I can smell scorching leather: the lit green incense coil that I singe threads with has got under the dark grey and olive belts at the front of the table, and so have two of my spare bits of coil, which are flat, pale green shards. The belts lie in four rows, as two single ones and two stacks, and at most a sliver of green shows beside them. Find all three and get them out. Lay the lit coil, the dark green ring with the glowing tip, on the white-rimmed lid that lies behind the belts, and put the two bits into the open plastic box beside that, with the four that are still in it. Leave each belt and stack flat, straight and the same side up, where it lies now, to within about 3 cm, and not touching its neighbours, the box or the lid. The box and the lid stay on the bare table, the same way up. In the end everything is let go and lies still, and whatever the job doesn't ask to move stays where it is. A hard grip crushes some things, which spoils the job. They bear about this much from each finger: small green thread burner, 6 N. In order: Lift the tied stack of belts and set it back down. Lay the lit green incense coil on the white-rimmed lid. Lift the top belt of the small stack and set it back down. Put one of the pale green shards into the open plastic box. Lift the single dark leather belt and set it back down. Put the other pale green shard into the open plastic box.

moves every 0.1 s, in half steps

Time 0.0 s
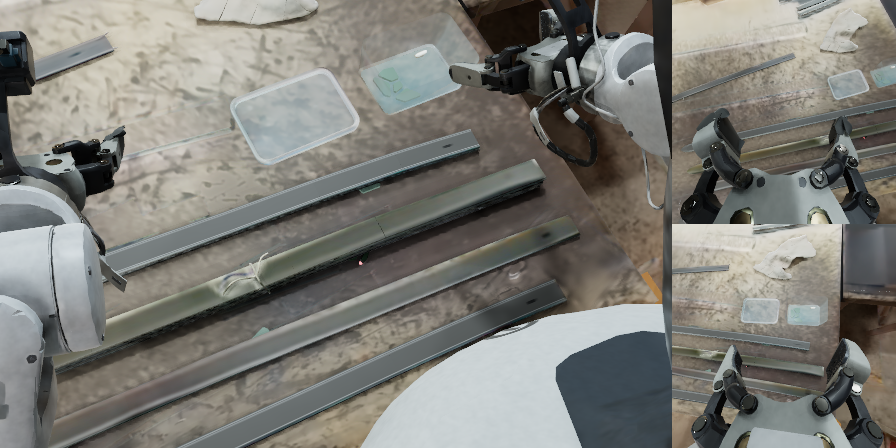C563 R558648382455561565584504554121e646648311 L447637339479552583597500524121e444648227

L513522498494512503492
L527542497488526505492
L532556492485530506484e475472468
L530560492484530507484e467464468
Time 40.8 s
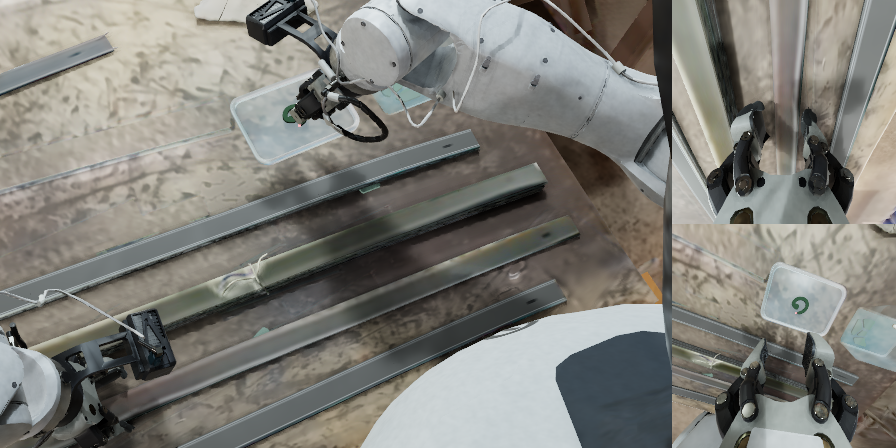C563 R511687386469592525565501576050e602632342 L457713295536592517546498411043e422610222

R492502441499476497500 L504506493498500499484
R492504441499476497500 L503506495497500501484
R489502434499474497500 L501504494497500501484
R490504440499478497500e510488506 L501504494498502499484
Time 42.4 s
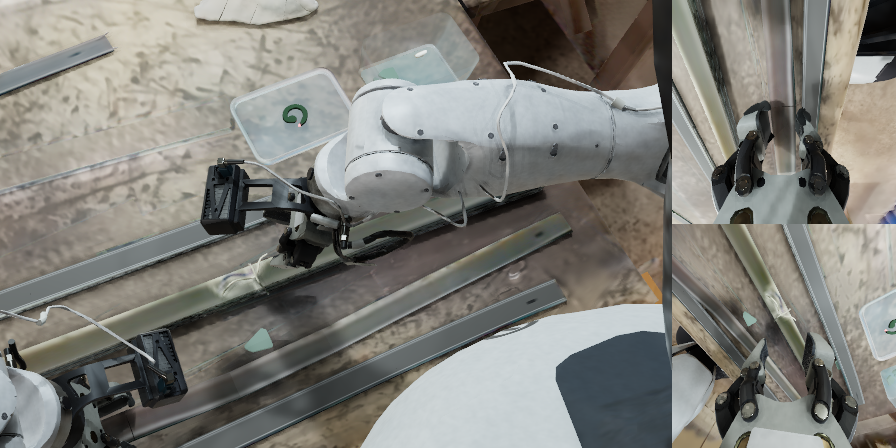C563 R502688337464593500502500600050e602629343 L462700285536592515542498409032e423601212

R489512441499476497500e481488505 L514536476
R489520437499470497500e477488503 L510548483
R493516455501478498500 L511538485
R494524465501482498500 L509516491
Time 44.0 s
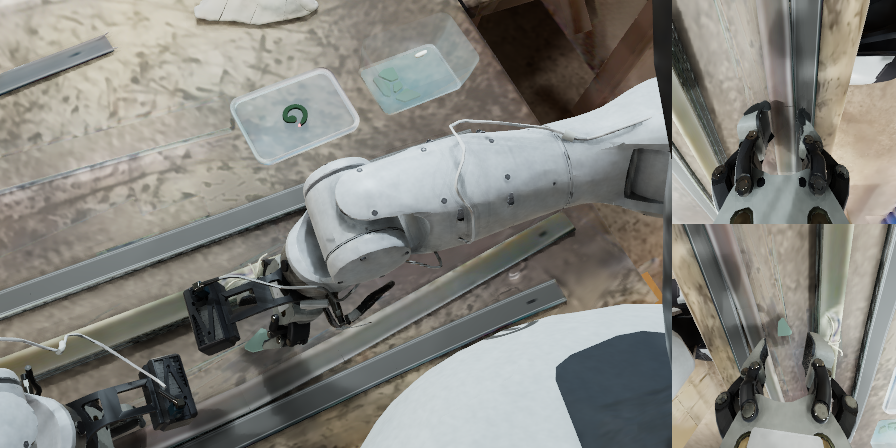C563 R499702318469594487465501594050e594631342 L464707282536592514542498409032e423603213

R500506496
hold
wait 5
R500504500500514500494
R498508499500528500494
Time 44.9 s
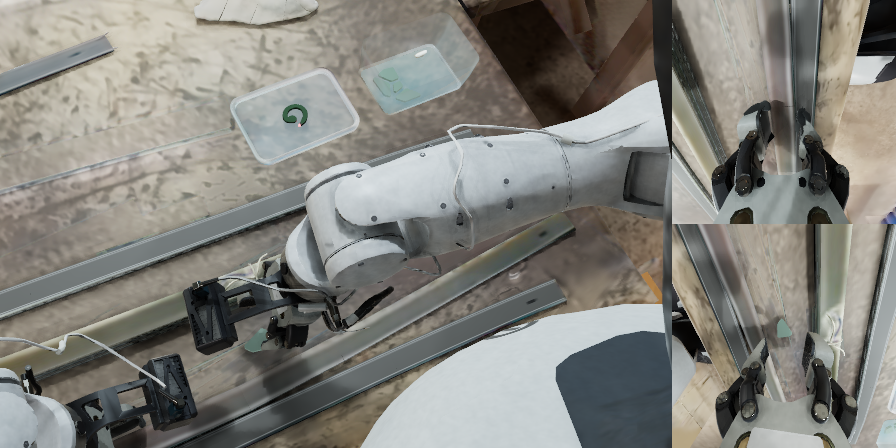C563 R499704318468594490472501596047e593632341 L464707282536592514542498409032e423603213

R498508495498530499492
R497506496498530499495
R497506498500532500500
R497506496500532500500
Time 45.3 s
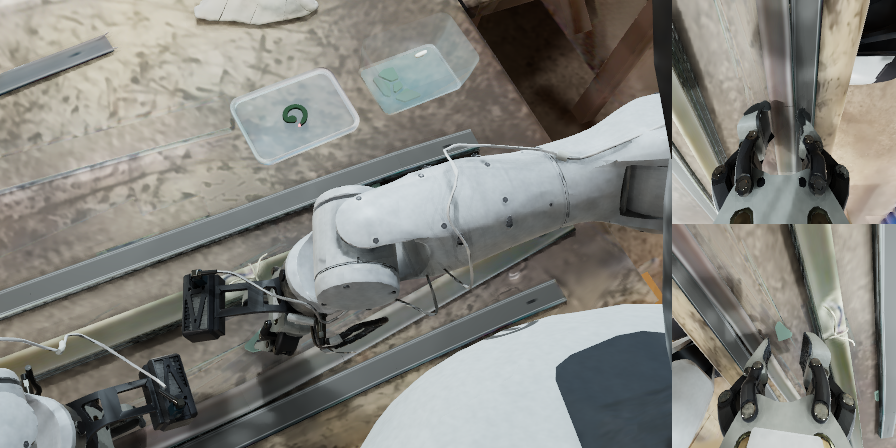C563 R498706318467594498495501600042e593635339 L464707282536592514542498409032e423603213

R498506495497530501500
R497506496497532501500
R497506496500532500500
R497506494500530500500
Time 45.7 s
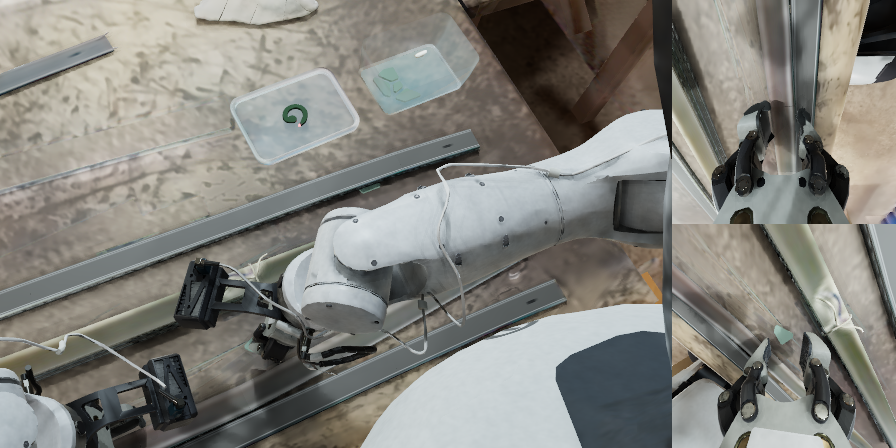C563 R498707318467594505519501598042e592638337 L464707282536592514542498409032e423603213

R498512495497518501500
R499518497
R499518502
R500514500
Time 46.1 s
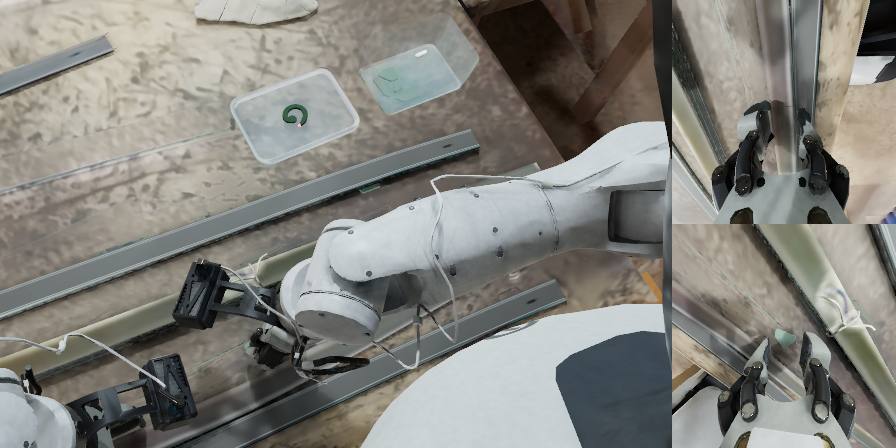C563 R498710317467594506524502597042e592640336 L464707282536592514542498409032e423603213

R501512498
R501512498
R500514500
R500514500
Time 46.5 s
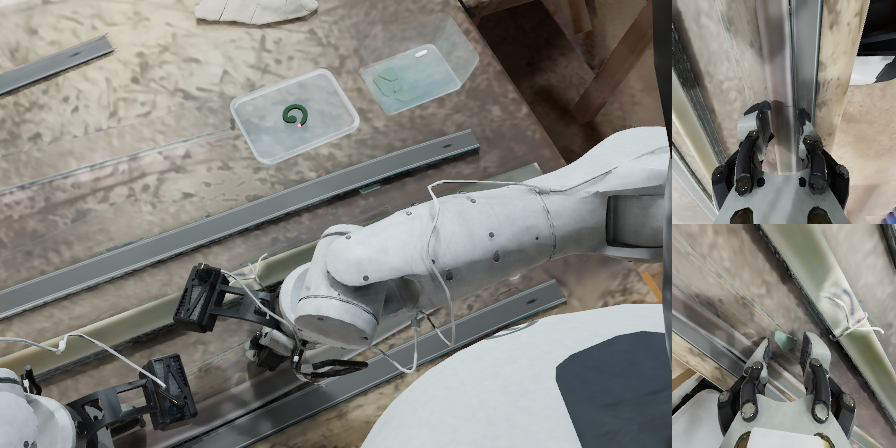C563 R498713317467594506524502597042e591642335 L464707282536592514542498409032e423603213

R500508500
hold
hold
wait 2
R500502500500500500494
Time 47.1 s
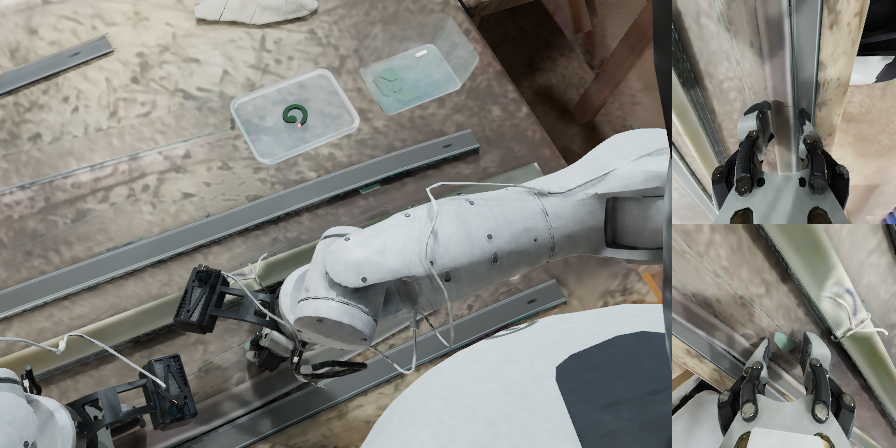C563 R498714317467594506524502597042e591642335 L464707282536592514542498409032e423603213

R500502500500500500494
R500502500500500500488
R500502500500500500488
R500500500501500498488
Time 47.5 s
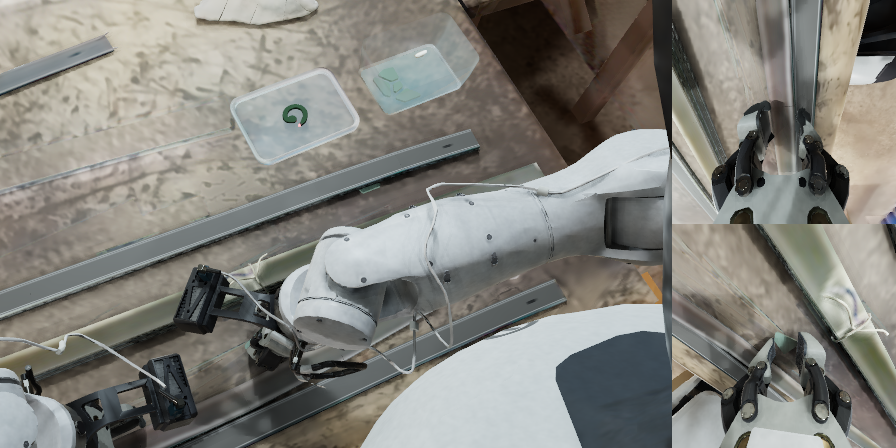C563 R498714317467594506524502597029e591642335 L464707282536592514542498409032e423603213

R500500500501500498488
R500470500500500500494
R502440501500500500494
R496450503501500503494
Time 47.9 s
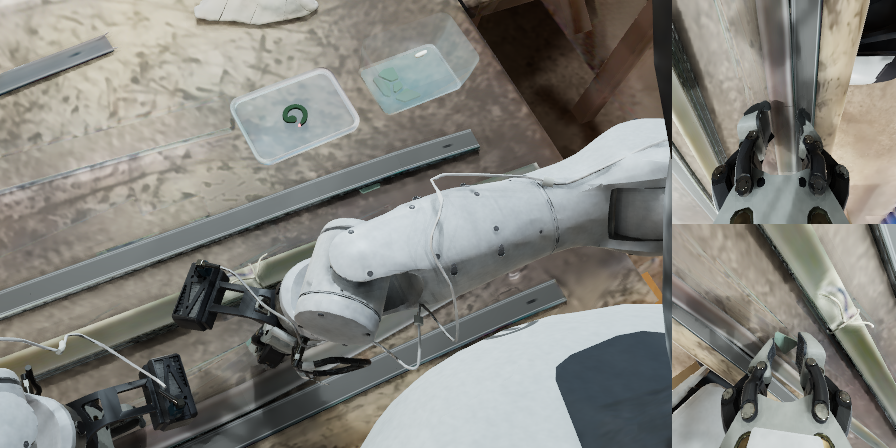C563 R498708316468594506524502597029e591639336 L464707282536592514542498409032e423603213

R498450508501506503504
R506438510500512500500
R500422512501514503500
R500452509502508501500
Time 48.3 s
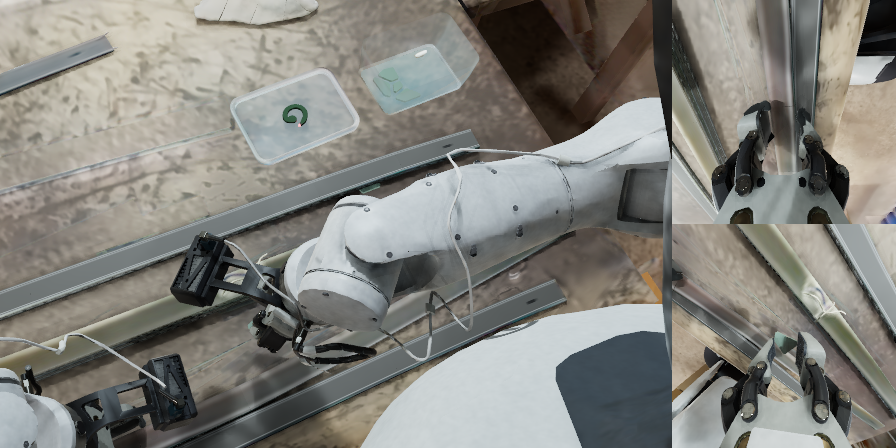C563 R499696318468594509531502595029e592635339 L464707282536592514542498409032e423603213

R513476530502508501500
R528486552502514501500
R534482567502518501500
R520488539499510502500
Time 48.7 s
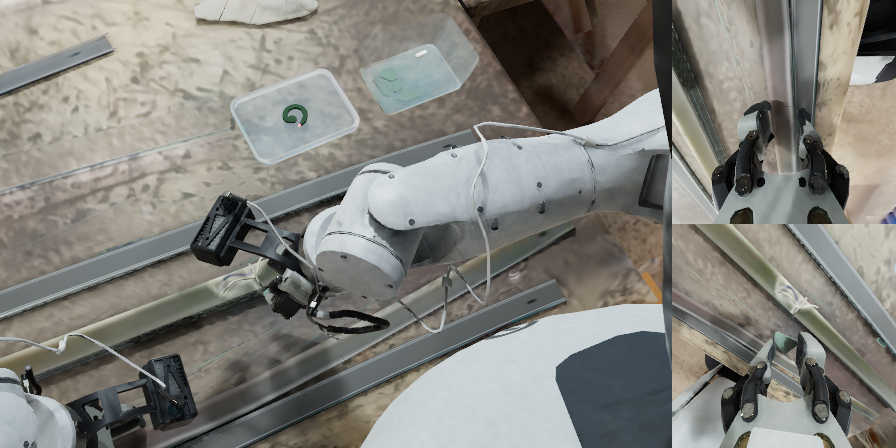C563 R503693327468594513539501592029e597633341 L464707282536592514542498409032e423603213

R520494539499510502500
R528498552500512500500e535484511
R535498568502514501500e543482510
R523498545502508501500
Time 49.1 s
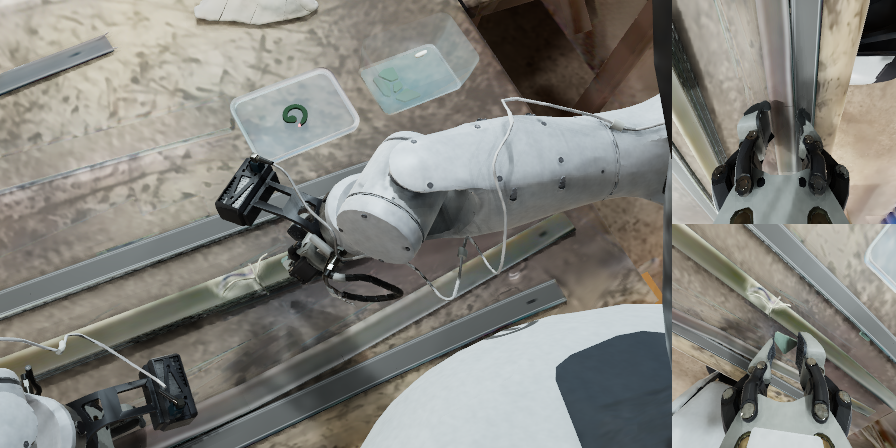C563 R509693337469594515546501589029e604631343 L464707282536592514542498409032e423603213

R523498540500508500500
R527498554500512500500
R534498570500516500500
R521498544500510500500
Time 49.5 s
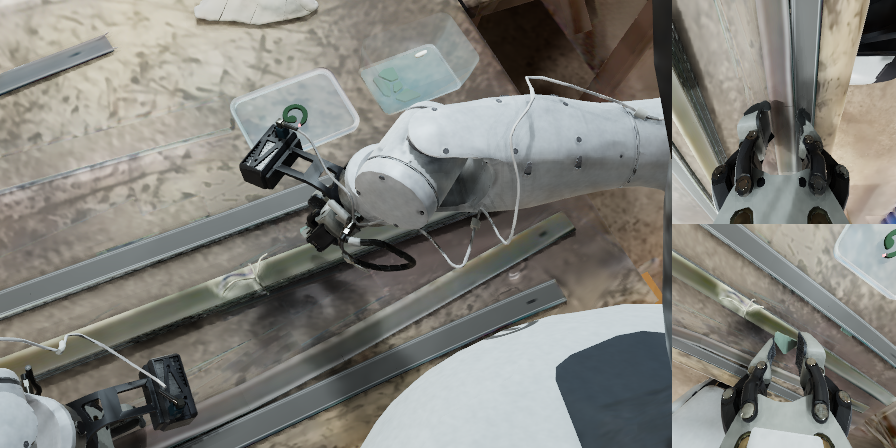C563 R514693347470594518553501585029e610630343 L464707282536592514542498409032e423603213

R522498542502508501500
R530498553501510503500
R537498569499516502500
R524500543500510500500
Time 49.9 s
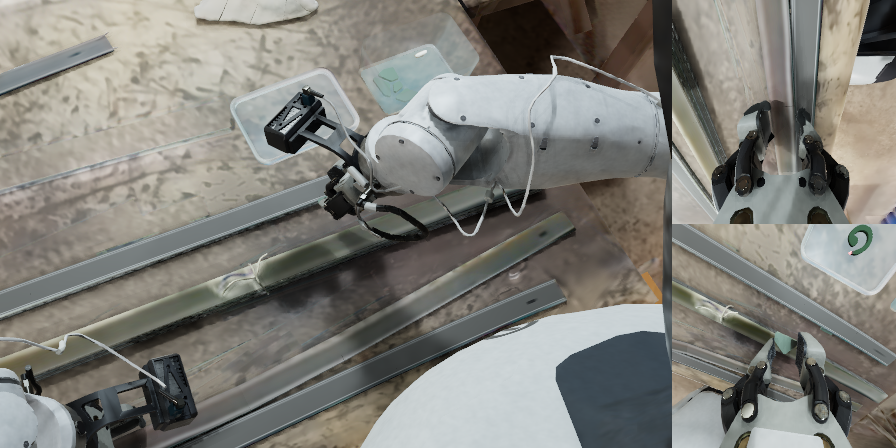C563 R520693358470593520559501581029e615629343 L464707282536592514542498409032e423603213

R522498542500508500500
R529498555500510500500
R536498571502516501500
R522498542502510501500
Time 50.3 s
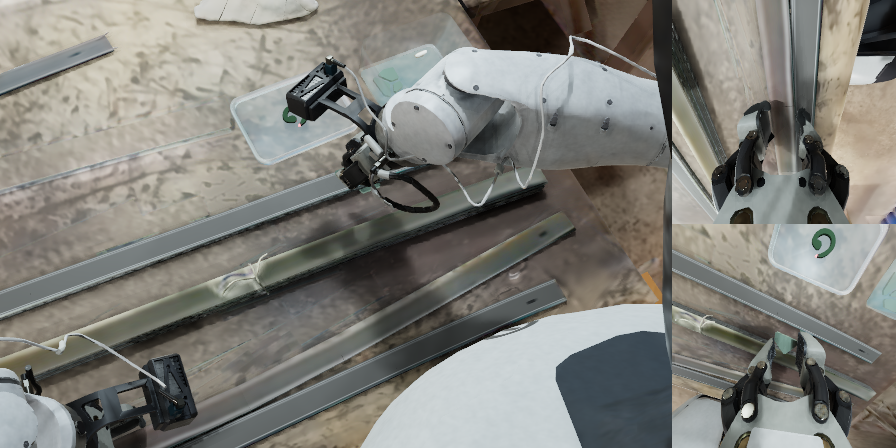C563 R525693368472593523564500577029e619628342 L464707282536592514542498409032e423603213

R522498542500510500500
R529500555499512502500
R537498569501514503500
R524498543500510500500
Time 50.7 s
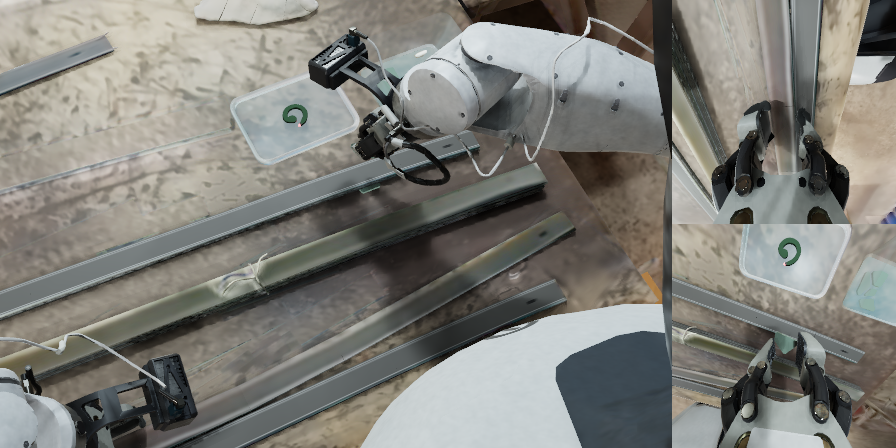C563 R530693377472593525569501572029e622627342 L464707282536592514542498409032e423603213

R522498542500510500500 L495488509
R527498554500512500500 L491474516
R537498569502514501500 L486466524502498501490
R524496543502510501500 L489478516
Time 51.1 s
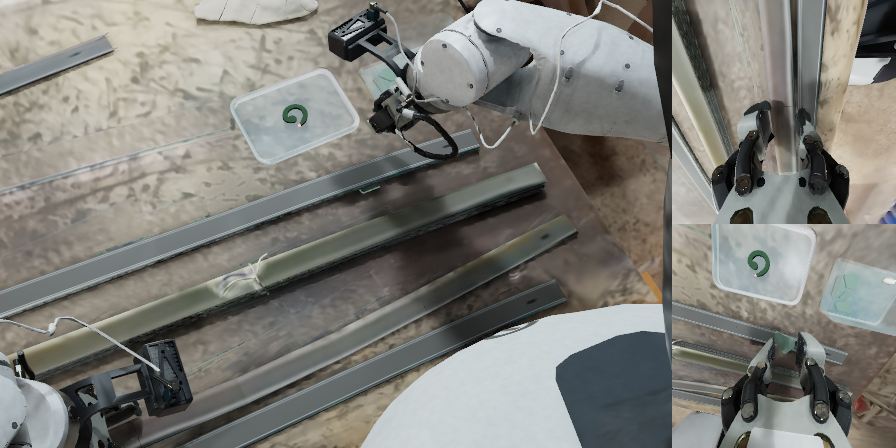C563 R536693388475593528575500567029e623626342 L463703285537592514542497409032e423602213

R524496543500510500500 L485490523
R527498554499512502500 L481494533500496500490
R535496568501514503500 L477494545
R522496542502508501500 L483496530
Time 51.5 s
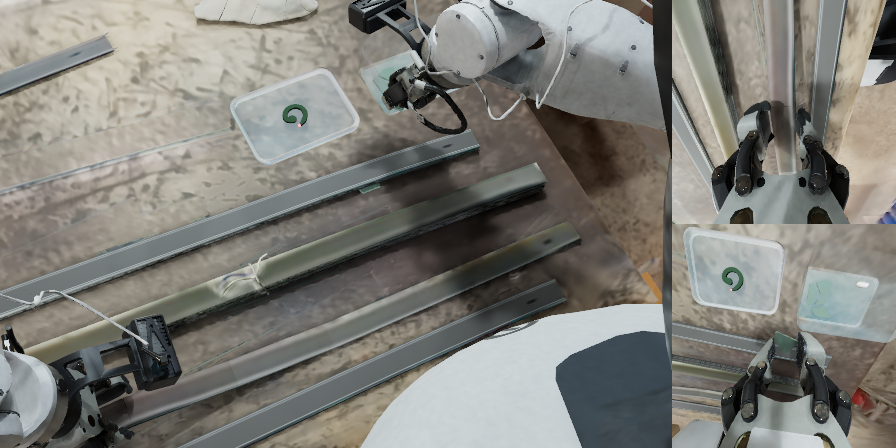C563 R541694397476593529579501562029e623626342 L460702290537592515544497410032e422604216

R523496545502510501500 L484502528
R526498556499512502500 L481506533500498500490
R535496568499514502500 L479506541502496501490
R520496543502510501500 L484502528
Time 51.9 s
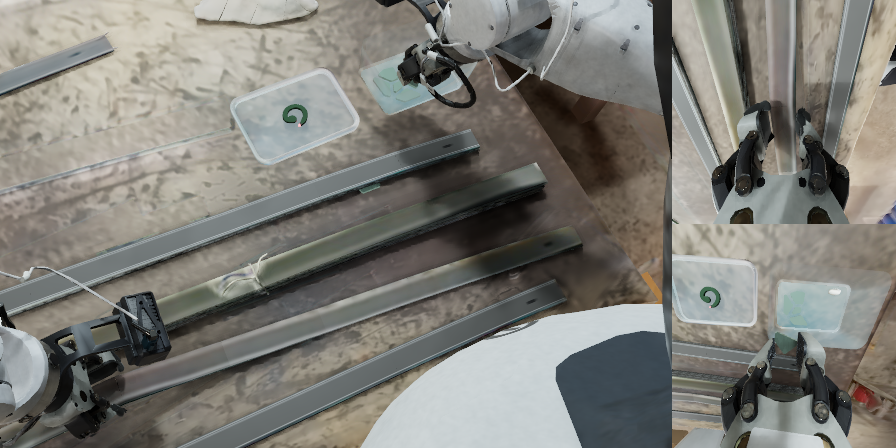C563 R548694409478592532584501555029e622625342 L457703297537592516545497411032e422607220

R519496540502510501500e488506500 L494514510
R522498547500510500500 L496524503
R526498549499512502500 L499528497
R519498540499508502500 L500524496
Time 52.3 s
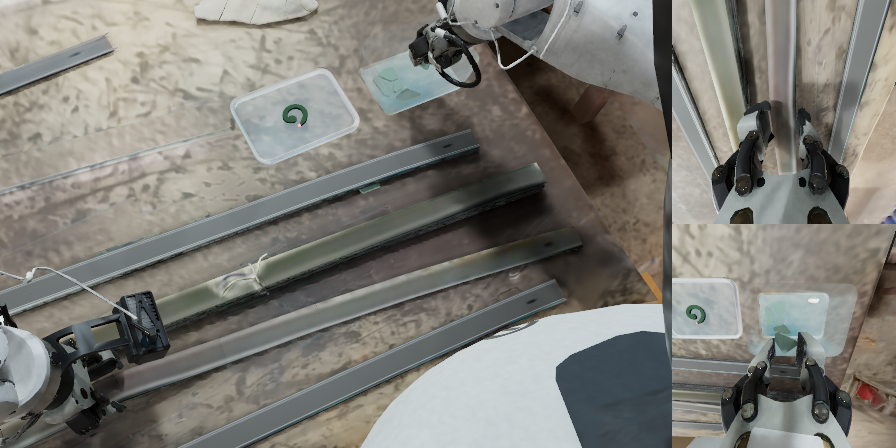C563 R552694417480592533587501549029e620626343 L456707298536592516545498411032e422608222

R510496526 L502516497
R509496521502504501500 L504514493
R507496520502506501500 L503514490e499496506
R505496519 L504516489498502499490e499494506
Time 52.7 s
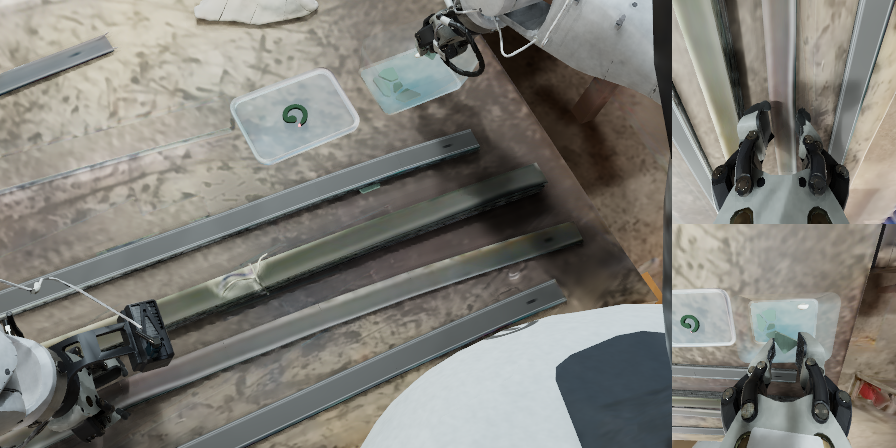C563 R555694422481592534589501546029e618625343 L457710296537592516545497411032e422609222

R505496516 L499510493
R504496514499502502500 L500508496
R505496512499504502500 L501508494
R502496513 L502510492
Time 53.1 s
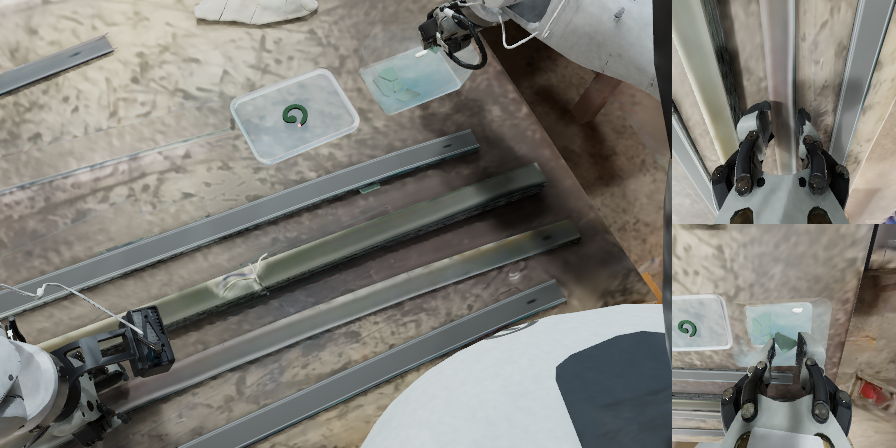C563 R556694424481592534589501545029e617625344 L457711295537592516544498410032e422609223

R500496512 L503510490
R500496509502502501500 L504508493
R500496504 L503504495
hold
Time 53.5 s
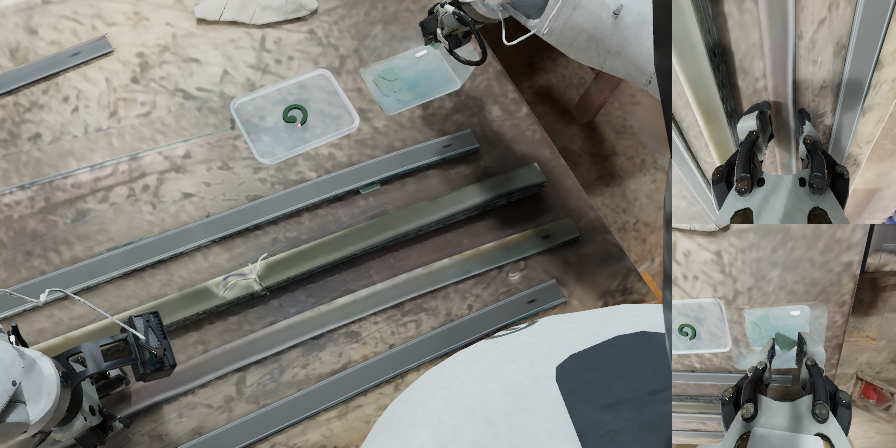C563 R556694426481592535590501544029e616625344 L458712295536592515544497410032e422609223

hold
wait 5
L498500499499502502527
L498500499499502502527
L499500502500500500519
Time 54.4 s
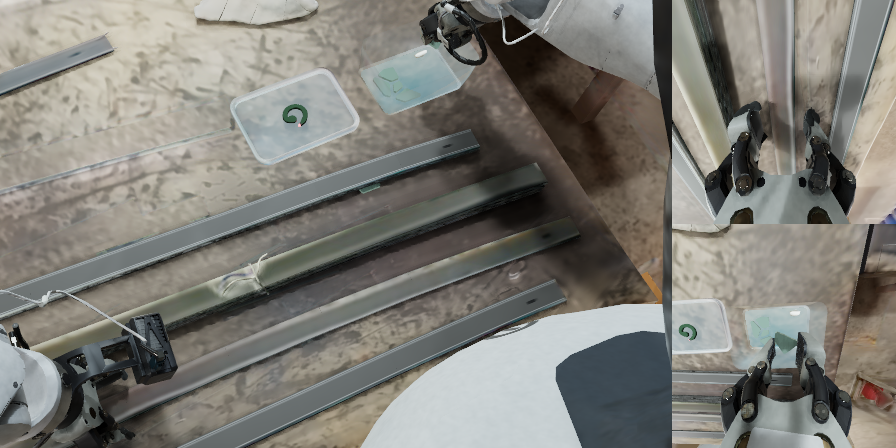C563 R556693426481592535590501544029e616625344 L458713294536592515544497410055e422609223

hold
hold
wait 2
L497470501
L494440499
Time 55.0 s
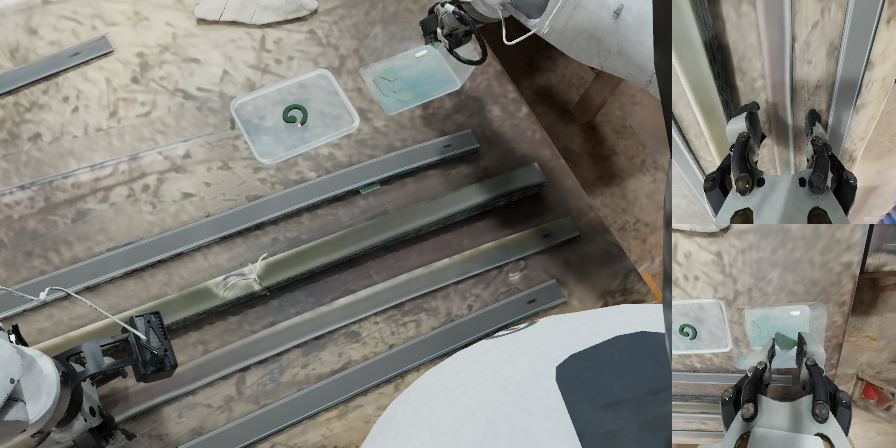C563 R556693426481592535590501544029e616625344 L458709294537592514544496410057e422608222

L490448501
L502456522
L514452537
L518446549
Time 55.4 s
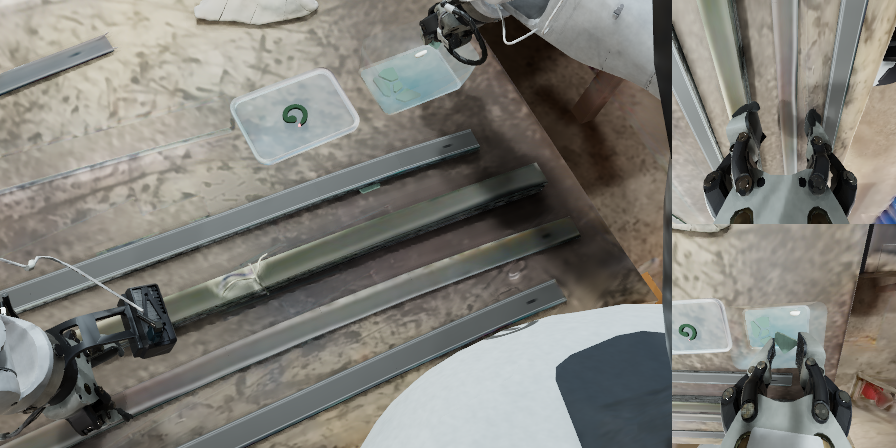C563 R556693426481592535590501544029e616625344 L459699298536592514544496410057e421606223

L523468557
L530488565
L533496569
L521498548
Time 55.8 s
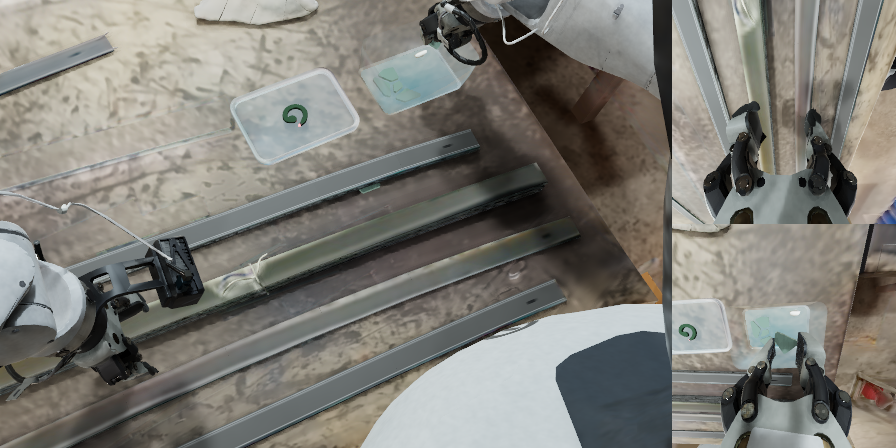C563 R556693426481592535590501544029e616625344 L465697310537592514544497410057e422609232

L521498548
L525500558
L535498568
L522498547
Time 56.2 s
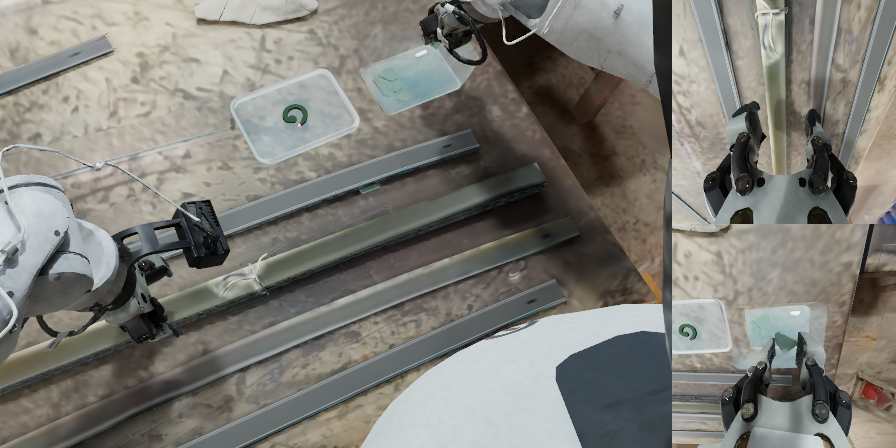C563 R556693426481592535590501544029e616625344 L470697321537592514544497410057e424613243

L522498547502498501500
L525500558
L535498568
L521498548
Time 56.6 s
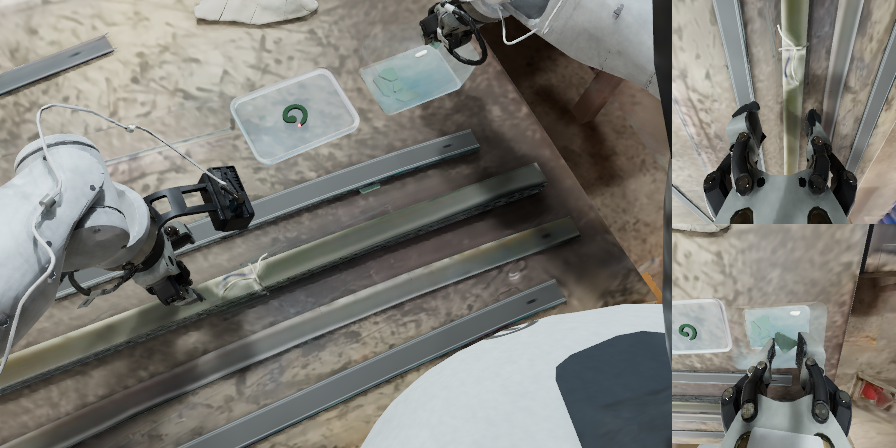C563 R556693426481592535590501544029e616625344 L476697332536592515544497410057e427616254

R497512505 L521498548
R495526509 L525500558
R492534510 L534498567
R495526504 L522498547
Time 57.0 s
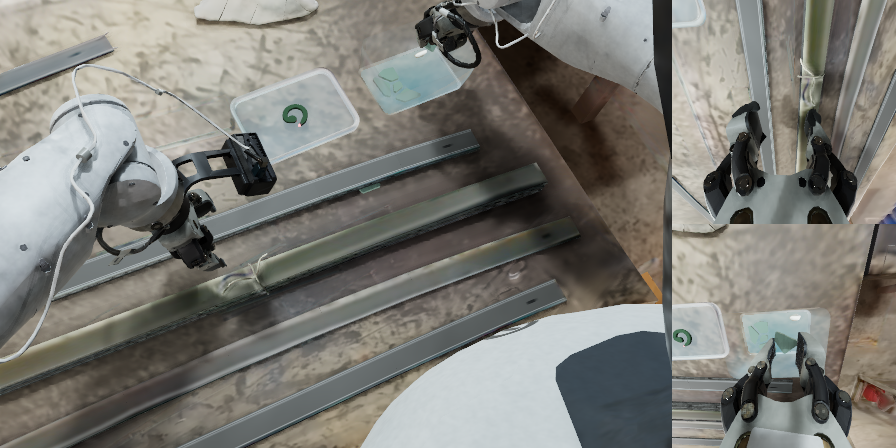C563 R556697428481592536590502544029e613626344 L481697343536592515544497410057e433618264

R494530506 L522504547
R492538510 L523508554500498500500
R493542508 L527508554
R496534507 L521506544
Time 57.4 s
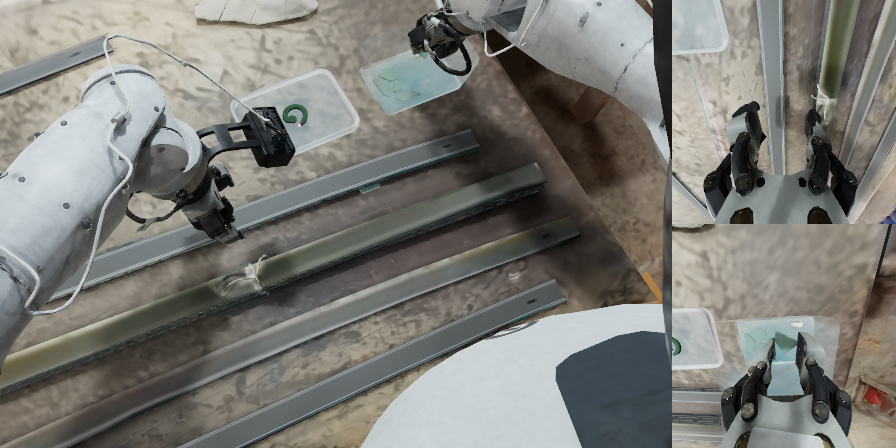C563 R555704430481592536590502544029e608627344 L486698353536592515545497411057e439620272

R498520503 L511504525
R498518499 L506512517
R498520499 L503520515
R498520499 L508522511
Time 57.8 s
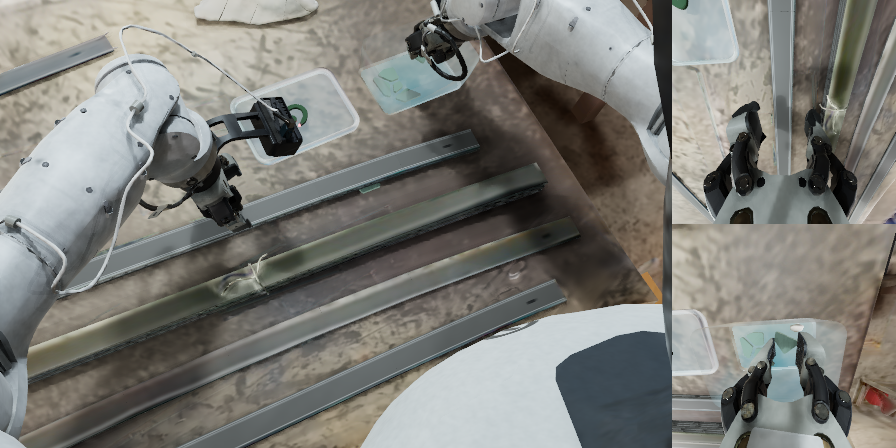C563 R554707430481592535590502544029e605628344 L488700357536592516545498411057e442621276

R498516499 L505520507e509496512
R498514499 L504516505e508494511
R498514499 L501510507
R497512498 L502510508
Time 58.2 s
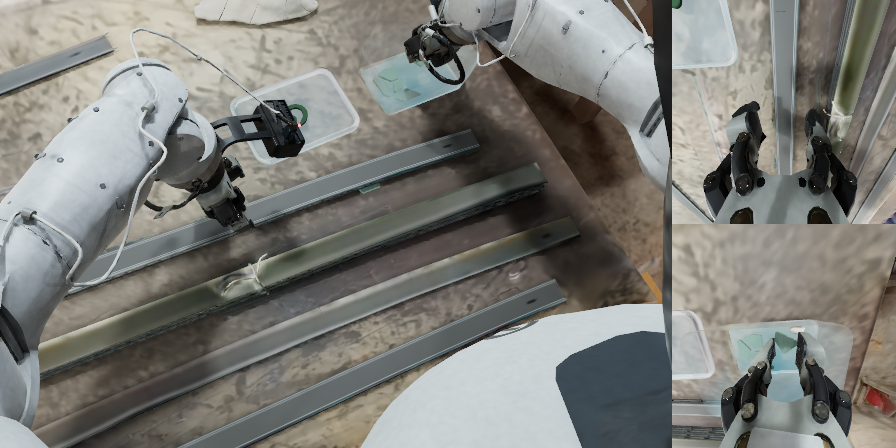C563 R554710430481592535590502544029e603629343 L489703358536592516545498411057e444621278

R497512498 L503510506
R498512499 L503512504
R498508499 L503510502
R498504499 L503506499
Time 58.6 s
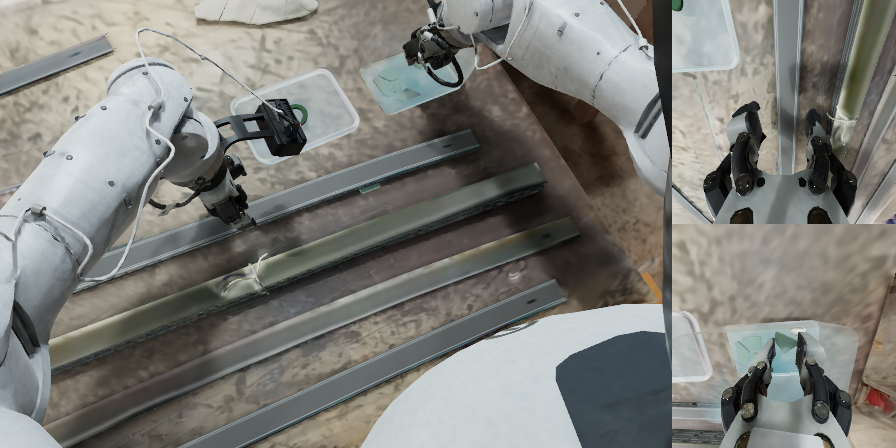C563 R554711430481592535590502544029e602629343 L489704360536592516545498411057e446621280

R498502499 L501504498
R498502499 L499504497
L499504497
L499504497
L501502498
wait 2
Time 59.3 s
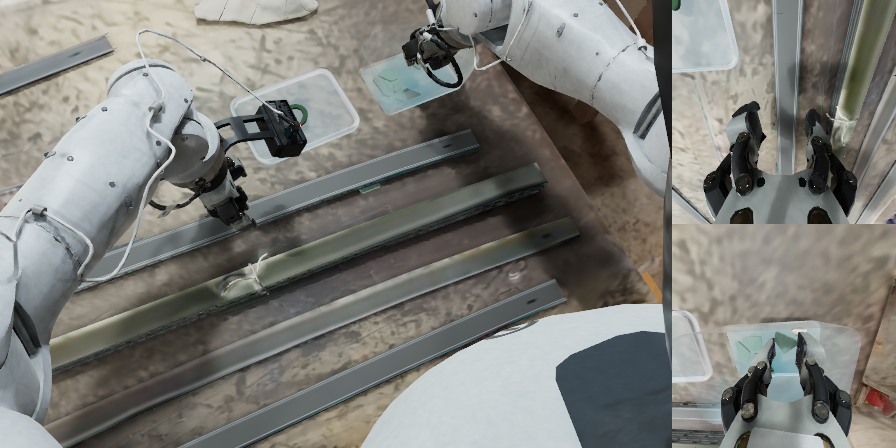C563 R554711430481592535590501544029e602629343 L489705359536592516545498411057e446621279

R500502500500500500514 L501512498
R500500500500500500513 L502524497500498500500
R503474495498500499509 L503530495
R506446490 L503528495
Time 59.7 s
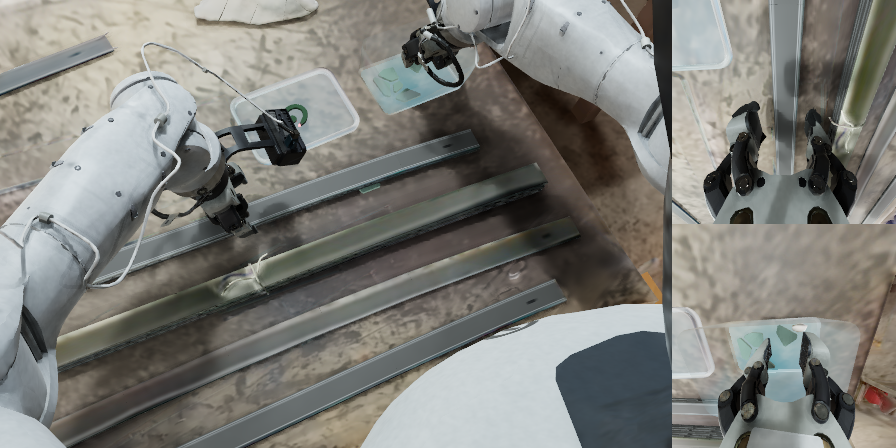C563 R554708429482592534590501544040e604629343 L490709359536592516546498411057e447623279

R508430490 L504520497
R505436487 L503514499
R504446489 L502510501
R503456490 L500508500
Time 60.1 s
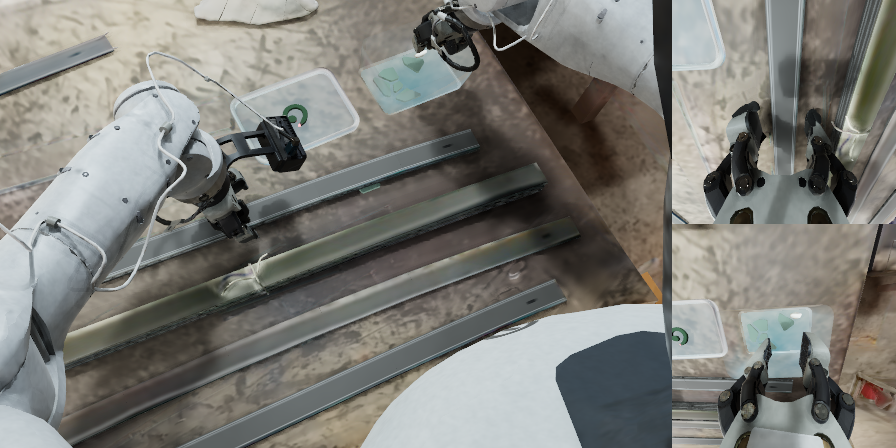C563 R556697426482592534590501544040e613626344 L490712359536592516546498411057e448624280

R503472495 L501506498
R503476495 L501504498e498490503
R504476493 L502504501e497488505
R503476495 L498500503
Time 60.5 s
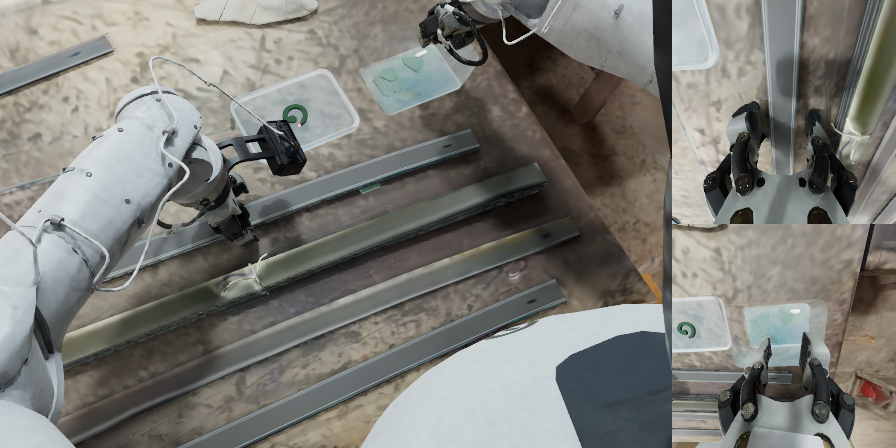C563 R557693425482592535590501544040e617624344 L490713358536592516546497411057e448624280

R502480497
R502484497 L499500502
R502484497
R502484497 L499500502
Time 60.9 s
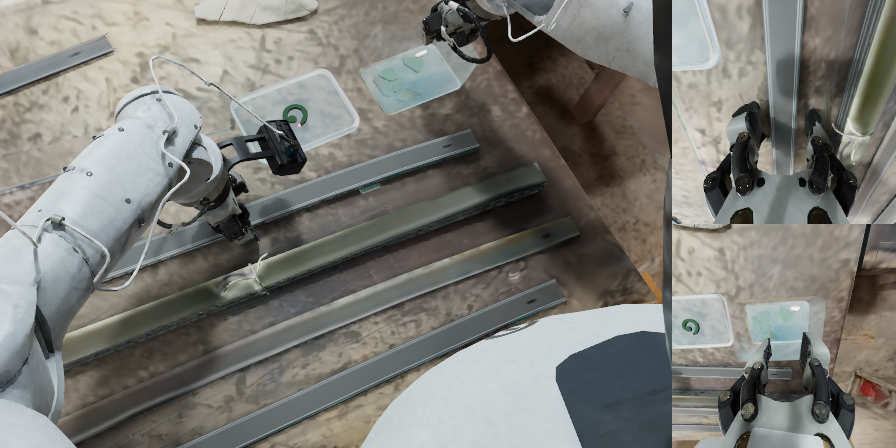C563 R557690424482592535590501544040e619623344 L490713358536592516546497411057e448623280

R503484499 L500502500
R503488499
R502492501
R500494500
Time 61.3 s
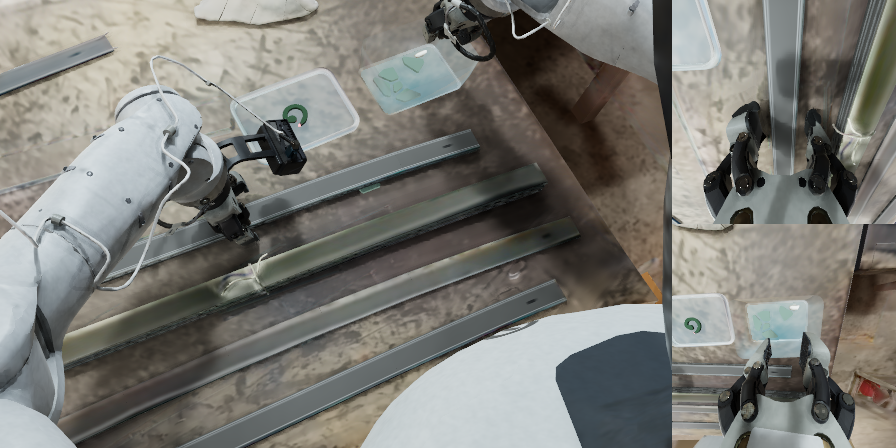C563 R557689423482592535590501544040e620623344 L490713358536592516546498411057e448623280

R500496500
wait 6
R500498500502500501514 L500502500500500500492
R500498500502500501514 L500504500500500500492
R500502500500500500509 L501504498500500500484
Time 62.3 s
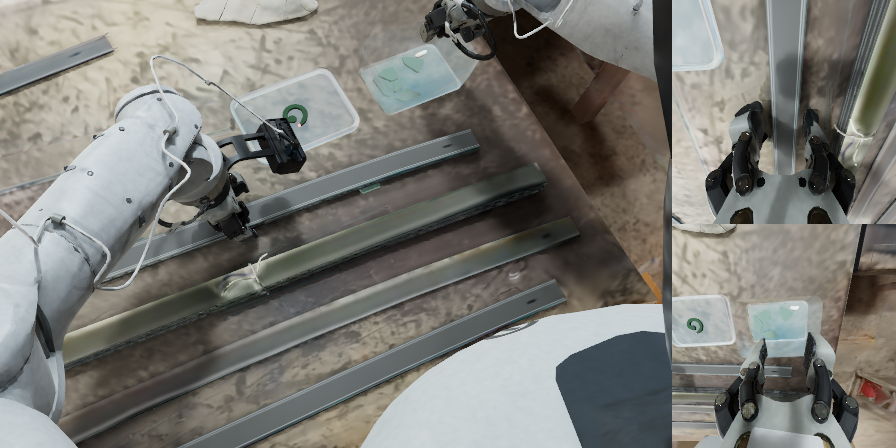C563 R557688424481592535590501544053e620623344 L490713359536592517546498411049e448623280

L500504496500500500484
R485502473498496499500 L500504496500500500484
R472500448498490499500 L497506498500500500484
R465502435498486499500 L495490497500498500484
